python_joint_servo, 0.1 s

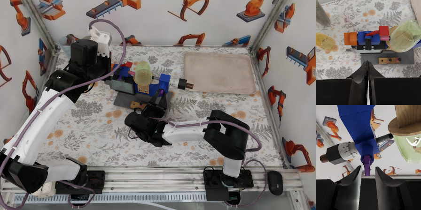R joints 68 106 58 8 76 -119, 302 -22 205, 97 -20 -15, 25 89 38, 23. L joints -26 72 81 -39 -10 -4, 342 170 322, 83 -24 -51, -27 -96 1, 0. Camera -172 7 954, 49 -2 -87, -1 -100 2
right.servo_j([1.186, 1.847, 1.015, 0.143, 1.335, -2.072])
right.gripper.move(0.023)
left.servo_j([-0.455, 1.264, 1.410, -0.675, -0.168, -0.062])
left.gripper.move(0.000)

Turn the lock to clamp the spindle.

right.servo_j([1.186, 1.847, 0.999, 0.162, 1.325, -2.084])
right.gripper.move(0.022)
